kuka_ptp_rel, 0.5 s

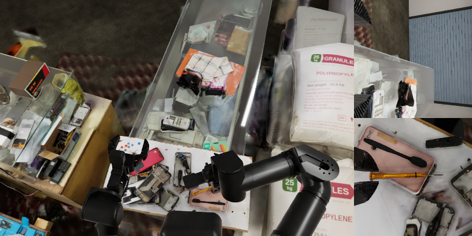R joints -102 -40 87 -146 -45 89 55, 285 -110 45, -2 -1 -100, 95 30 -2, 16. L joints -1 11 11 -159 25 78 3, 478 219 139, 96 -16 -25, -17 -98 -2, 105. Camera 11 25 1134, 48 1 -87, -1 -100 -2

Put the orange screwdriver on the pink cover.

R: PTP_REL {A1 -12.97, A2 -3.98, A3 15.49, A4 6.97, A5 -57.89, A6 -7.86, A7 -49.89}
R: GRIP(0.0)
